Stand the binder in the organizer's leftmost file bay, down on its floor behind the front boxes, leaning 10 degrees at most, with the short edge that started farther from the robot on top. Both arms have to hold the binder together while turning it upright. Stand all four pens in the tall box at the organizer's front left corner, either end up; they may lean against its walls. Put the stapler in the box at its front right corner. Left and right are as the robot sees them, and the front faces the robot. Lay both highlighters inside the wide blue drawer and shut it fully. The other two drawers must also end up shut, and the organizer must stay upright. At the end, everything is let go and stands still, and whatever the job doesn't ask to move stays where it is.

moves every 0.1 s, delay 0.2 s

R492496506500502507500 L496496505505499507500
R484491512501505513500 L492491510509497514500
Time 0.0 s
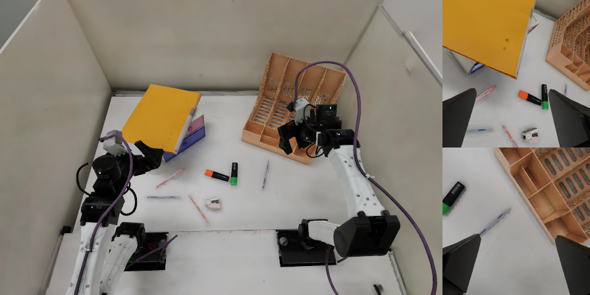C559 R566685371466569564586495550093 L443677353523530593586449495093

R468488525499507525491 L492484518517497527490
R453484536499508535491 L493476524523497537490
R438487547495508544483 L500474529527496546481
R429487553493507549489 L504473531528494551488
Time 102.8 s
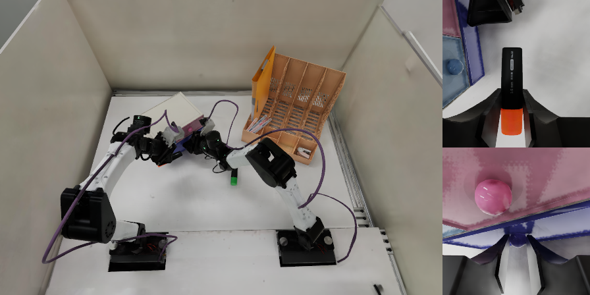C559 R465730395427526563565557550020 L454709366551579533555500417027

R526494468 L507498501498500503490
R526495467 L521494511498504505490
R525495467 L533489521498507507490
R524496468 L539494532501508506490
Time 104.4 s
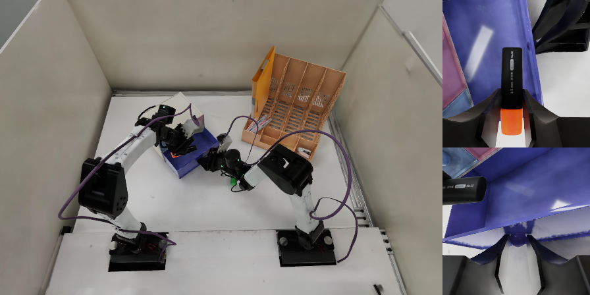C559 R482730375427526563564557551020 L468713376548584526547501412027

L500496500
L500496500
L500497500
L500497500
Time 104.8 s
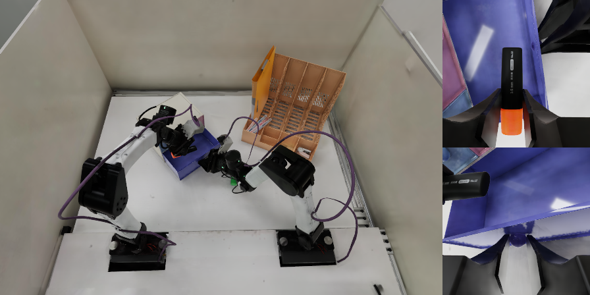C559 R483730374427528563565557550020 L468713376548584527547502412027

hold
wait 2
R500499501501501500540
R500499501501501500540
R500499501501500500537
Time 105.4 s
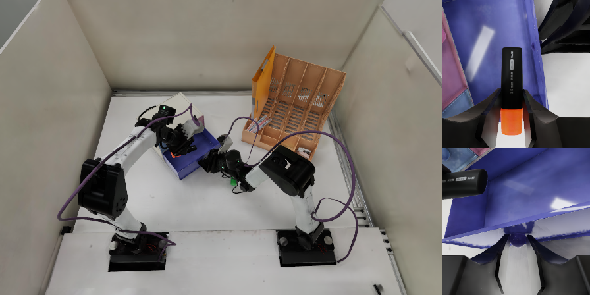C559 R483730374427528563565557550022 L468712376548583527547502412027

R498496500
R497495500
R497495500
R497495500
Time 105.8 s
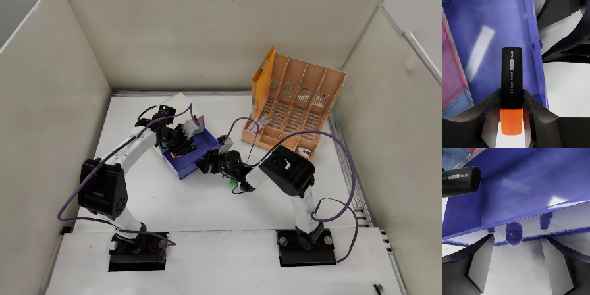C559 R484731374429529564566557549059 L468712376548583527547502412027

R499495499 L504502503500501499490
R500494498501500501500 L508505506500501498490
R507492492500500500500 L513513510498502497490
R513490486499500498500 L519521514497502496490
R534489477498501491500 L524531519497503496490
R553491472498502483500 L526533523497503495490
R573493474498504476500 L522531520499502495490
R584496481500506472500 L516529516501501495490
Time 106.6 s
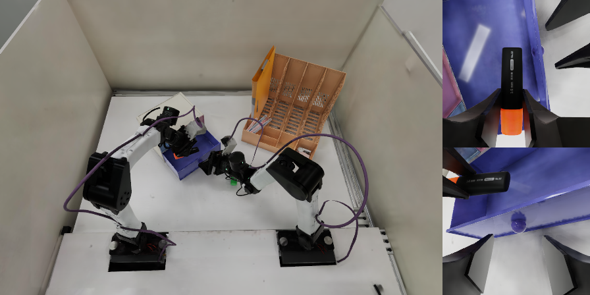C559 R490726367429532563568555548059 L471721378548585523545498411027

R594503487500509469500 L511527510501501496490
R599511486499510466500 L509529504500501497490
R599515482498510465500 L506533498497501498490
R597512481498510465500 L505533495496501498490
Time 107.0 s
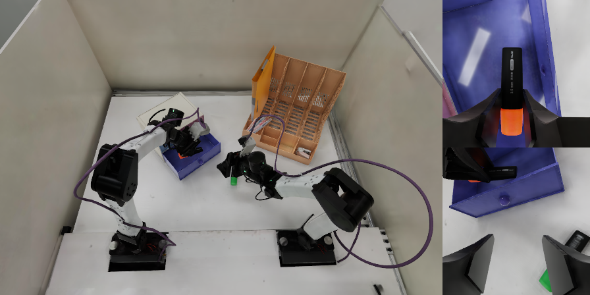C559 R513715362440539570580540546059 L474726382550583525545499411027

R595510483498512467500 L505528495496501498490
R592509484498513469500 L505522496496501498490
R581511485498512473500 L505517497497501498490
R569512486497511477500 L505515496497501498490
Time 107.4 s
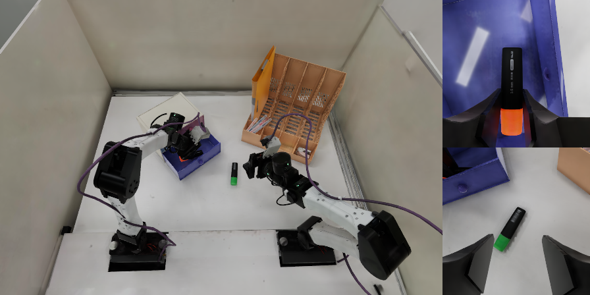C559 R539707359459543580591518537059 L473732382550584523545498411027

R549514489496508482500 L504514495497501498490
R534513492496506487500 L504514494496501498490
R520516495494503490500 L504514494496501499490
R513516497494502492500 L503512495496501499490
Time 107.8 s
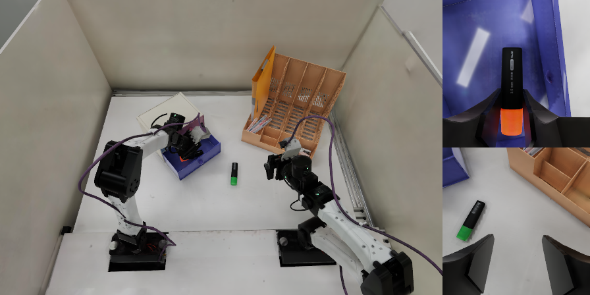C559 R555704357473543586596504528059 L474733382550583523545498411027

R509516498494502494500 L502508496
R508514499495502495500 L502503498
R507513499495502495500 L502500499
R507513499495502495500
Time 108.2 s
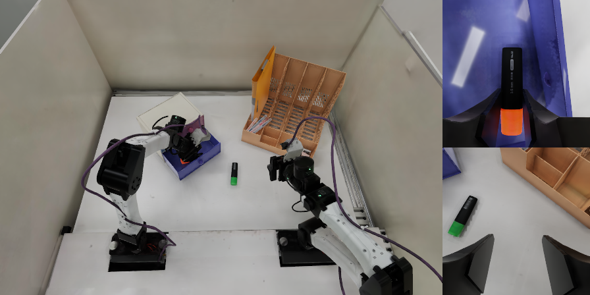C559 R556705356475545586596502527059 L474736381551584520544495410027

R506511500496502496500
R505508500497501497500
R503505500
R501502500
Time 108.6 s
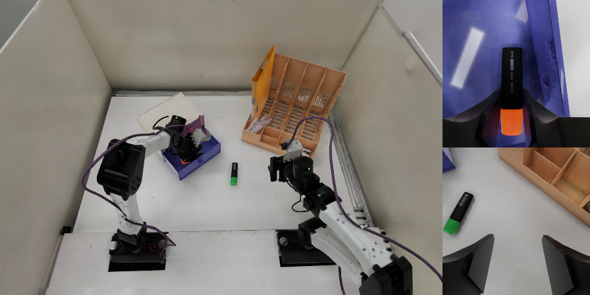C559 R557707356478548585597500526059 L475736381551583520544495410027

hold
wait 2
L499500500500499500514
L499500500500500500508
L499499500500500500507
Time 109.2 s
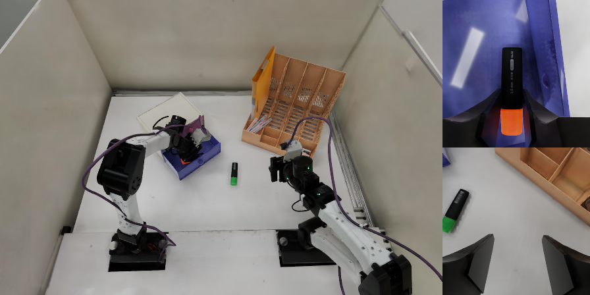C559 R558707356478549584597499526059 L475736381551583520544494410027

hold
hold
hold
hold
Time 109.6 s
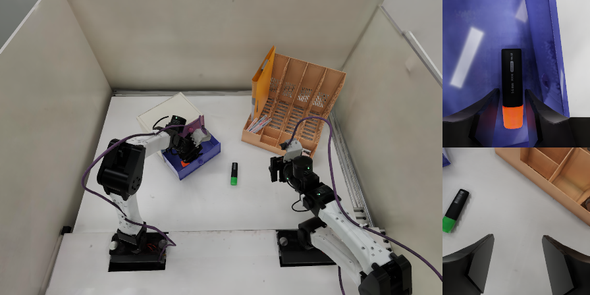C559 R558708356478549584597499526059 L475736380551584520544494410034

L499497499
L498496497499500501500
L497489493497500501500
L495482490495500502500
L495467491496500502500
L497451495498500501500
L496428505501492501500
L494416510501485502500
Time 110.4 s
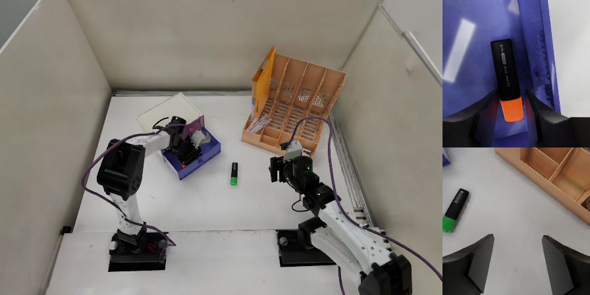C559 R558708356478549584597499526059 L473734376549586513544489411034

L515425498498473506513
L535441483495464510513
L550468469491455513519
L553483468491448513510
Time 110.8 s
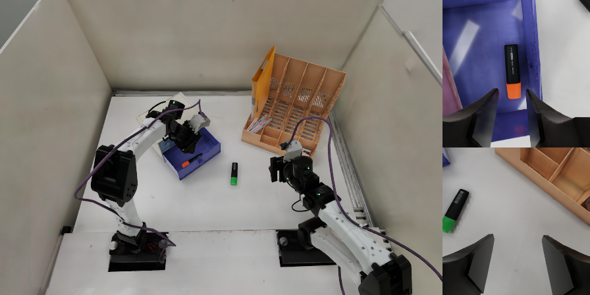C559 R558707356478549584597499526059 L478712379545586522558491419046

L544496484496439512508
L540509497499434511500
L548525502503437509500
L558532502507443506500
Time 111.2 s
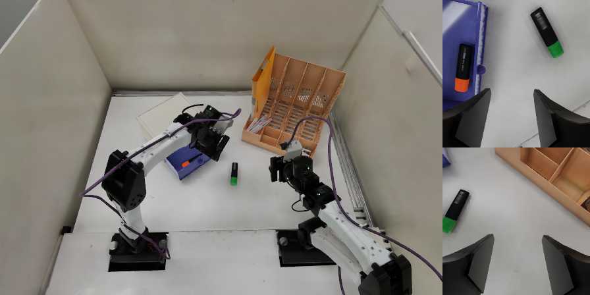C559 R558707356478549584597499526059 L499709367526592528585492449057

L555535500509461503500
L546535501510475500500
L518527506509484501500
L503518513508489502500
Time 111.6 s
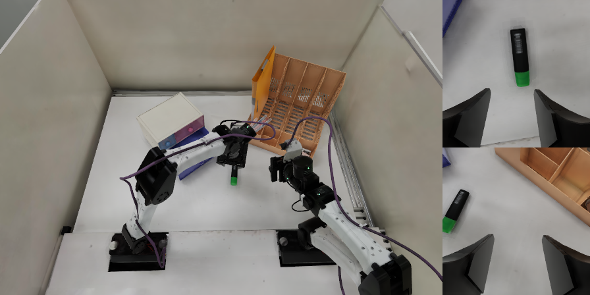C559 R558707356478549584597499526059 L517724360508594533598498482057

L494510515508492503500
L492507512506494504500
L492506511506495504500
L492505511505496504500
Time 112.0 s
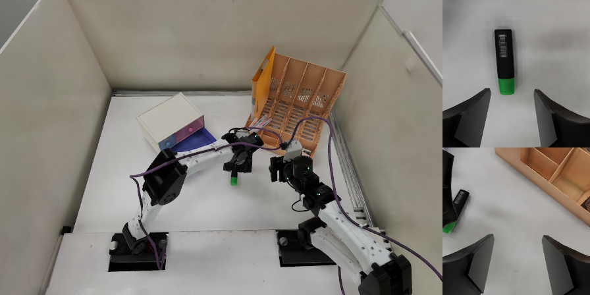C559 R558707356478549584597499526059 L520727360507593536599497488057

L492505511505496504500
L492504510505497505500
L492504509505497504500
L493503507504498504500
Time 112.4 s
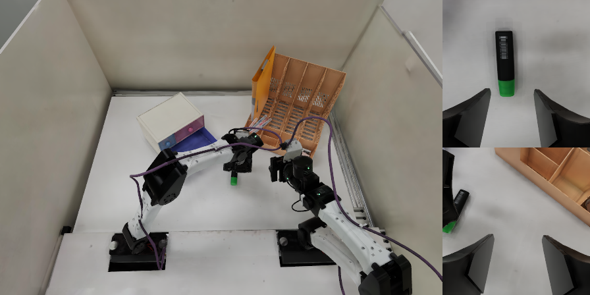C559 R558707356478549584597499526059 L520727361506592538599497490057

L495502505502498502500
L498499504
L500499502
hold
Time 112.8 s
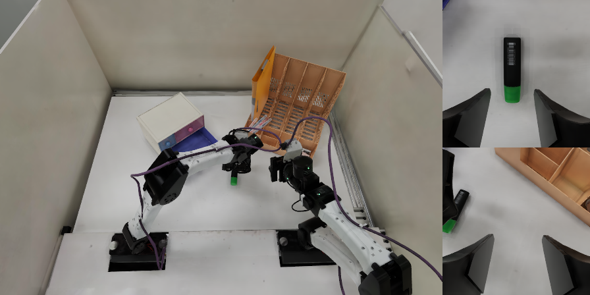C559 R558707356478549584597499526059 L518728363502591541600501492057

L502498500
L502498499
L502498499
L502498499
L502498499
L502498499
L502498499
L502498499
L504502501501501498500
L507505502502502497500
L506514502502502497500
L503523500501503499500
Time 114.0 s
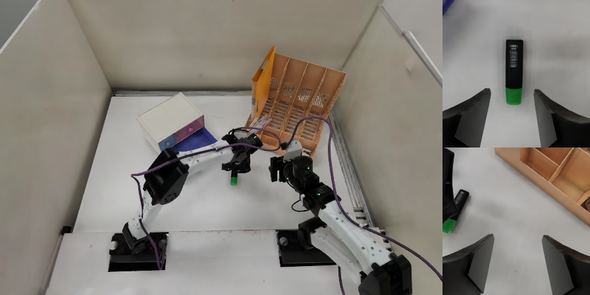C559 R558707356478549584597499526059 L518729364503591541600500492057

L498530497
L496532496498502502500
L496527496498502502500
L497522496498502502500
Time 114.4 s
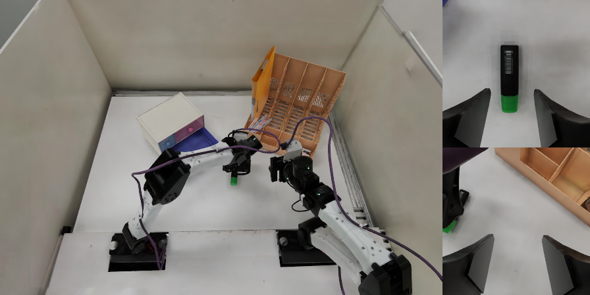C559 R558707356478549584597499526059 L519734364504591542600499492057

L497516495499502502500
L497512496
L496511496
L495510496
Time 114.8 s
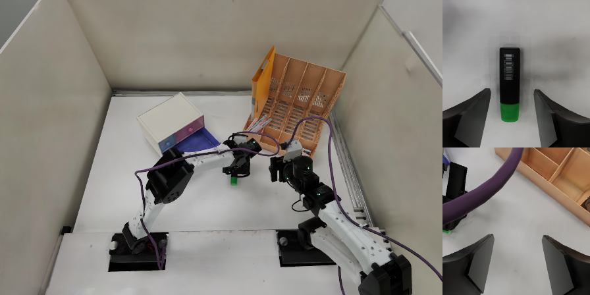C559 R558707356478549584597499526059 L519737364504591542600499492057

L495510496498502502500
L495510495498502502500
L495510495498502502500
L496509495498502502500
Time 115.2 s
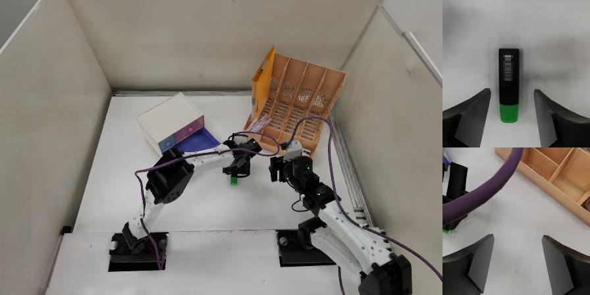C559 R558707356478549584597499526059 L519737364504591542600499492057

L498506497
L500502499
hold
hold
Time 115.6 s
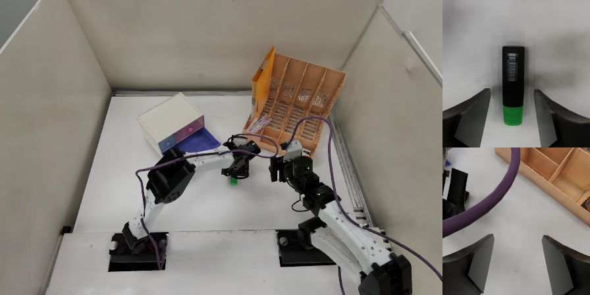C559 R558707356478549584597499526059 L518740363502591541600501491057

hold
hold
L500499500500500500460
L500499500500500500460
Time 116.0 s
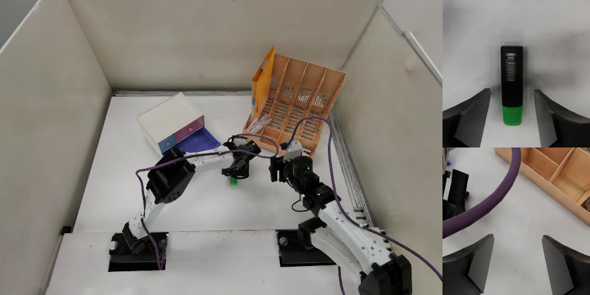C559 R558707356478549584597499526059 L518740363503591540600501490057

L500499500500500500460
L500499500500500500474
L500499500500500500473
L500499500500500500473
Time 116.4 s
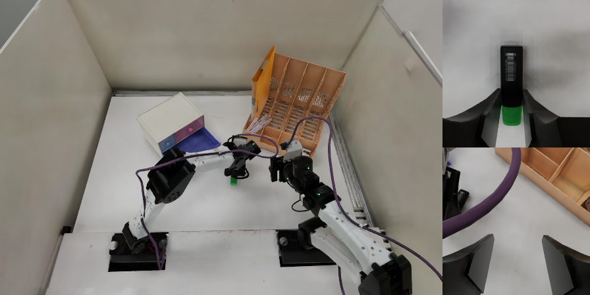C559 R558707356478549584597499526059 L518740363503591540600501490027

L495497497499500502490
L491494494498500504490
L487476497499507506490
L483458501500515508490
L467438507503528511490
L457420515507538510490
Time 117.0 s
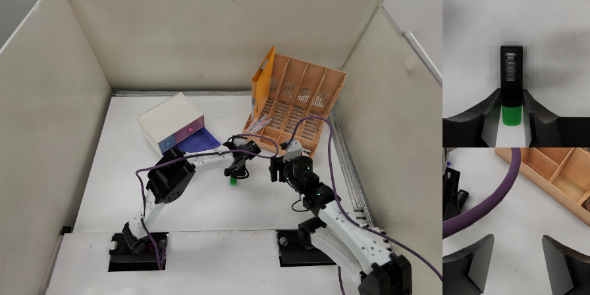C559 R558707356478549584597499526059 L515739362500592538599506486027

L449409521511546508490
L442412519513552510490
L440433521513554515490
L441452525513555519490
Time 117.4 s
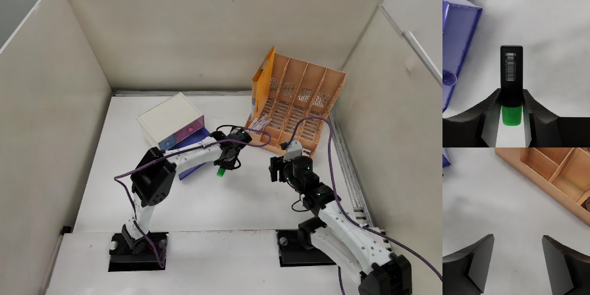C559 R558707356478549584597499526059 L502717368508590544587515453027

L437473537512546521490
L433484546511537521490
L447497547510523514490
L462506543509513508490
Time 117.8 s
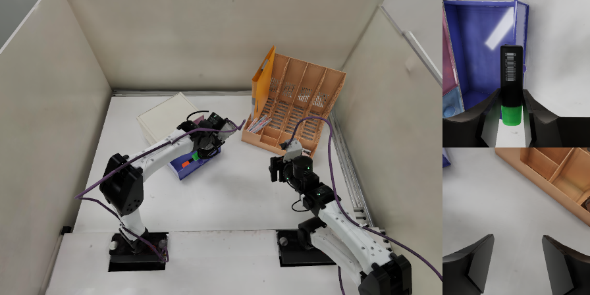C559 R558707356478549584597499526059 L482708377511588546556533424027

L484511527506508504490
L499514515503506501490
L506511509501504500490
L506507506
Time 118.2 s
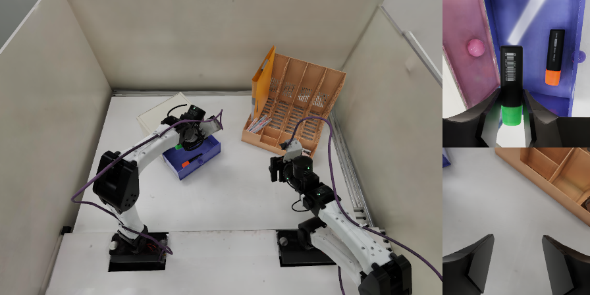C559 R558707356478549584597499526059 L470711386507587549546541421027

L505502505
L505498505502501497490
L505497505502501497490
L505498504502501497490
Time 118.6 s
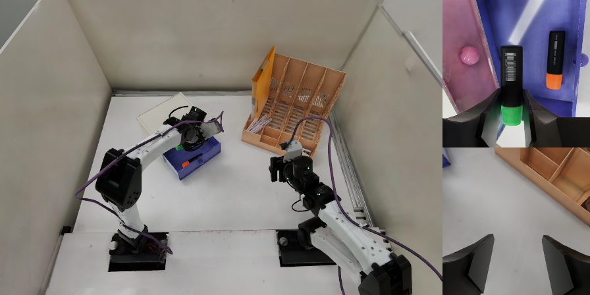C559 R558707356478549584597499526059 L470713386507587548544540420027

L505498503
L503498502
L501499501
hold
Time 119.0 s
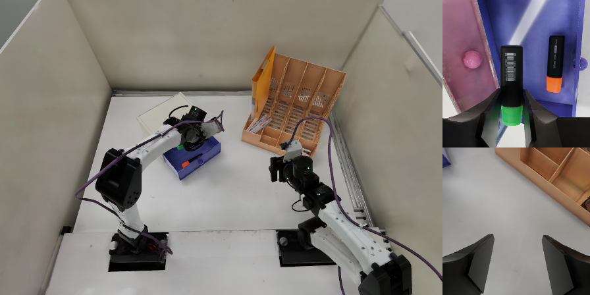C559 R558707356478549584597499526059 L472713387509587549545541420027

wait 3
R491494504503499506500 L501502503501500500490
R481488508506498511500 L504504506502499499490
R460483513509494520500 L506511508
R443479516511490527500 L507518510
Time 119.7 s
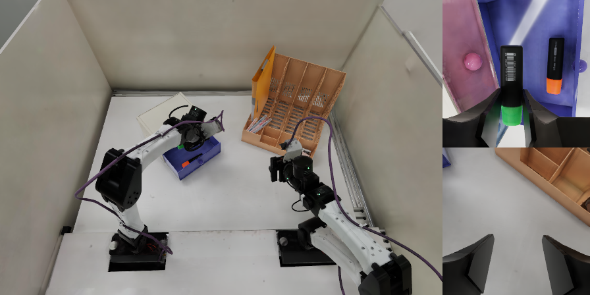C559 R557707357477547585597501525059 L472713388510586550545541420027

R427485514510486532493 L506527510
R420489511510484534493 L507532510
R420487506509484536492 L507533510
R422481503509484538500 L507531511
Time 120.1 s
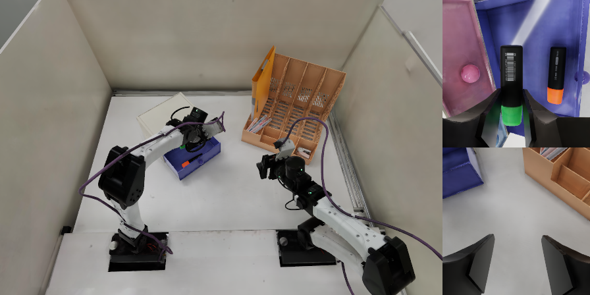C559 R540708360459537583591519537053 L473719390510586550545541421027

R422487500502486535500 L507528511
R419493498497487532500 L506525510501499500490
R417506497491488524500 L505521508
R415511500489489519500 L504518507
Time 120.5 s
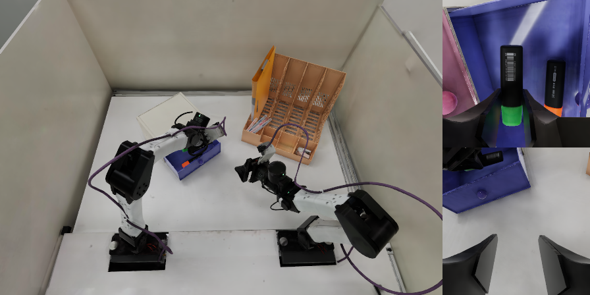C559 R518718358440530574578541547050 L475728392510586550545541420027

R426504512494492515500 L503514504500499501490
R439502521498495512500 L502511503
R461500522500498509500 L502508502
R475499520501499506500 L502505502
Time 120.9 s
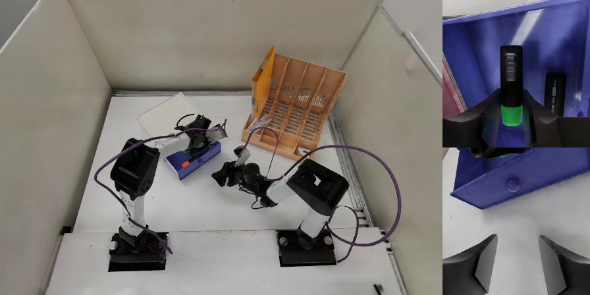C559 R496728359430532563569554549050 L476732393510586550545541420027

R485494512502499505500 L502503502
R490491508502499505500 L502503501
R493489506502500505500 L501503501
R494490505502500504500 L501502501
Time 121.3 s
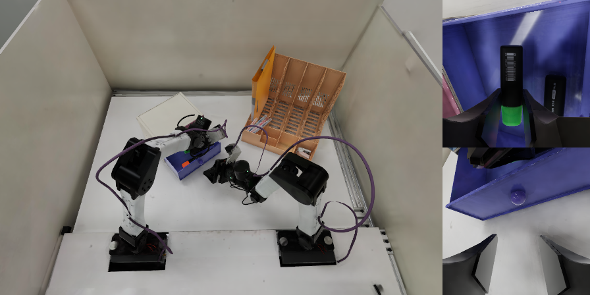C559 R491730362429531563567555549050 L476733394510586550545541420027

R494491505501500504500
R495492505501500503500 L501498501
R495493504501500503500 L501497502
R497495503 L501497502
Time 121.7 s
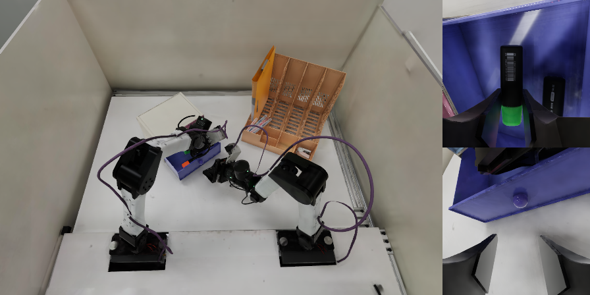C559 R490729363428529563566556549050 L476734393509587549544540420027

R499498502 L500497502
L500497502
L500497502
L500497502
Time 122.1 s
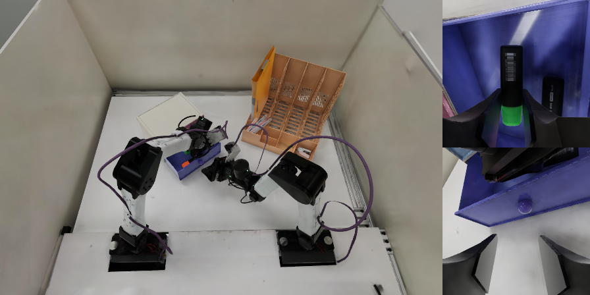C559 R489728364428527563565557550050 L476734393509587549544541420027

L501498502
L501498502500500499514
L501498502500500499510
L501498502500500499509
hold
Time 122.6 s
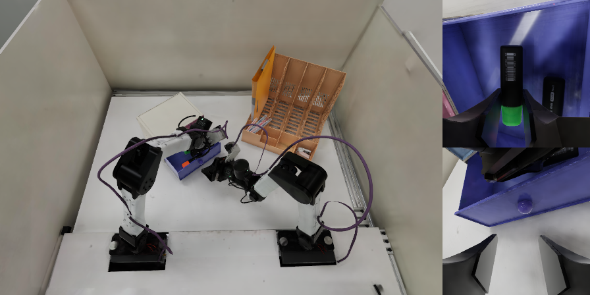C559 R489728364428527563565557550050 L476734394509586550545541421037

hold
L499501499
L497499494498500501500
L494496490496500502500
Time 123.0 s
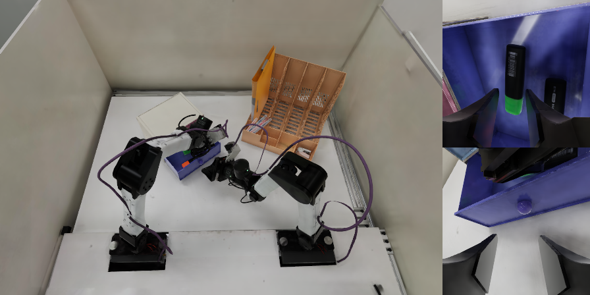C559 R489728364428527563565557550050 L476733394509586550545541421036

L490483483495500502500
R500500499 L487468479495500502500
R498502502 L485452476497500501500
R496503504499499499500 L486439476499500500500
R493505510 L497432465498502487500
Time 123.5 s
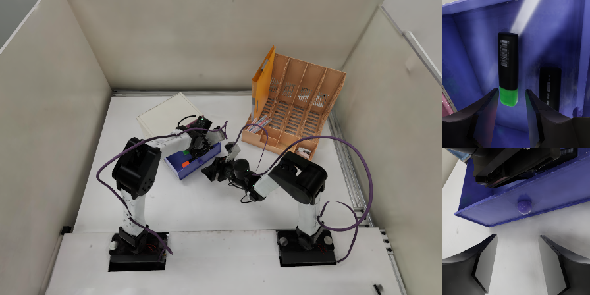C559 R489728364428527563565557550050 L473731389506589545544538418036

R491506513 L507434453496504476500
R490511515 L495450437490508465500
R490516514497500497500 L479467426485512459500
R489515515497499496500 L455494436483507466500
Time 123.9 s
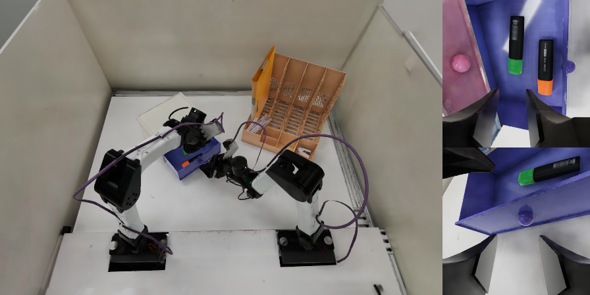C559 R486727369427525564564558551050 L475708382523585548548533419036

R488513515497499496500 L449509453484503473500
R486509518497499496500 L467517470488503482500
R485509519498499496500 L480522478490503489500
R483509520498499496500 L496516481493506493500
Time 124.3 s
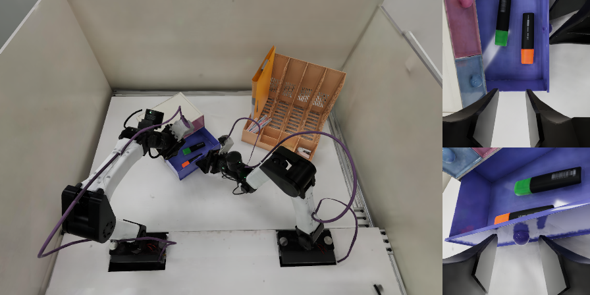C559 R482729375427526564564558550050 L455705371544580541559508420036

R482510521498499496500 L504511484496507495500
R482509522498499496500 L506509485497506496500
R481508523498499496500 L504509486497505497500
R483508521498499496500 L504509487497505497500
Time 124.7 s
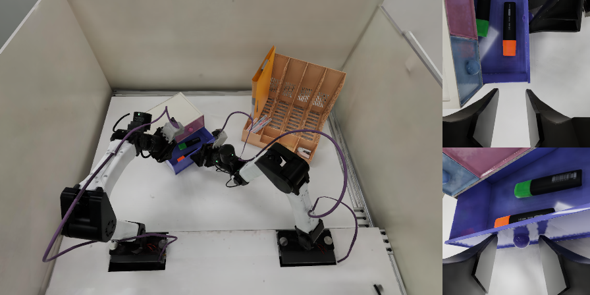C559 R475729383427526564564558550050 L454706369547579538559504419036

R484508520498500496500 L503508488497505497500
R486507518499500497500 L503506489498504498500
R486506517499500497500 L502503492499503499500
R489506515 L502500495
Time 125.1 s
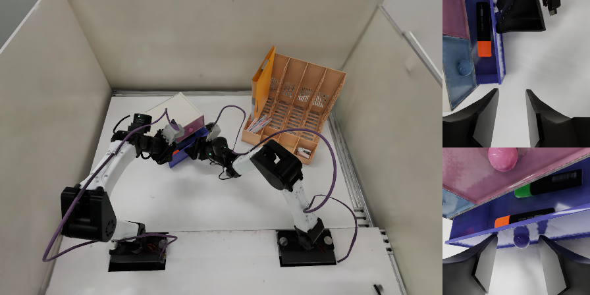C559 R469729390427526563564558550050 L454709367550580535557500417036

R491506513499499497500 L501498498
R493506510
R495505508
R497505506500500497500
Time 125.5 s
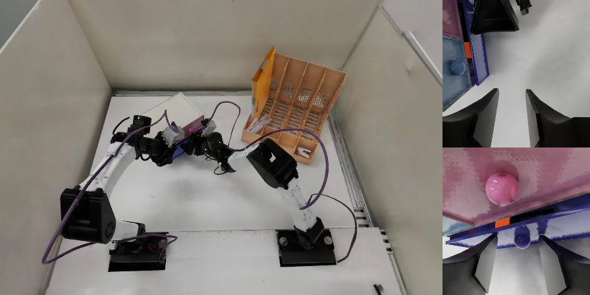C559 R465729395427526563564559550050 L454709366551579534555500416036

R498505504
R499505502
R500505501
R501504501
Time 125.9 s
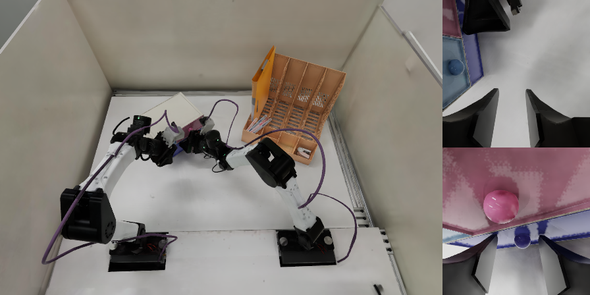C559 R464729396427526563564559550050 L454709366551579533555500416036

R501504501
R501504501
R501504501
R501503500
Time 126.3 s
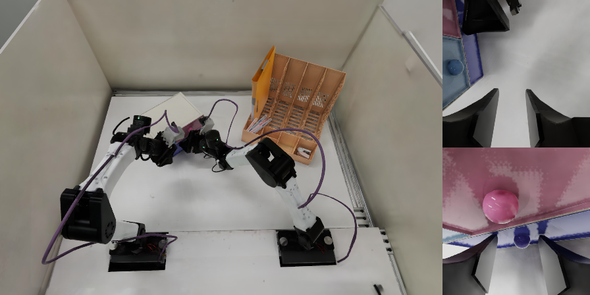C559 R464729396427527563564558550050 L454709366551579533555500416036

R501502500
hold
hold
hold
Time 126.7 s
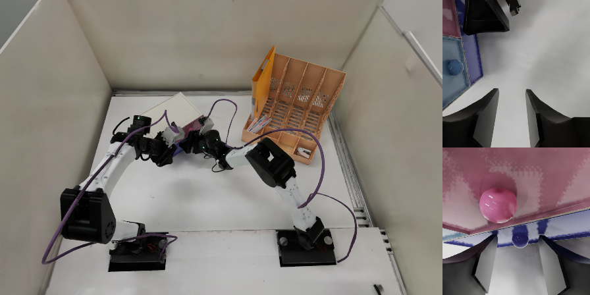C559 R464730396427528563565557550050 L454709366551579533555500416036

R501498499501500501500
R502496497501500502500
R508496491502500502500
R513496485
R530497475507496486500
R542488470513492471500
R545474470519487463500
